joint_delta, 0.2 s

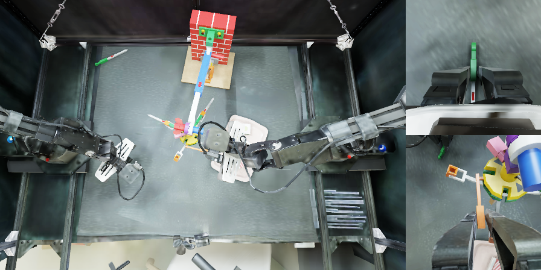R joints 16 -8 26 -40 35 57, -51 -26 216, 17 70 -69, 97 -24 0, 7. L joints -12 -9 62 -20 21 42, -73 239 11, -19 -22 -96, -80 60 2, 7. Camera -165 -10 877, 23 -1 -97, -1 -100 1

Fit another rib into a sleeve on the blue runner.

R503500498499503502493 L499447475545571448493
